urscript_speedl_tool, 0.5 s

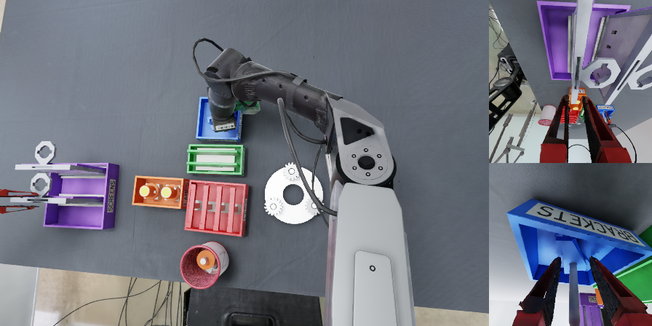R -196 647 202, -33 94 -7, 21 0 -98, 39. L -564 492 -3, 27 96 2, 1 -2 100, 18. Camera 676, -19 97 13, 98 19 0

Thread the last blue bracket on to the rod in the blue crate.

speedl(in_tool([0.043, -0.020, -0.096, 0.01, 0.17, -0.79]), a=5) # right
rq_move(109) # right
speedl(in_tool([0.000, 0.000, 0.000, 0.00, 0.00, 0.00]), a=5) # left
rq_move(200) # left
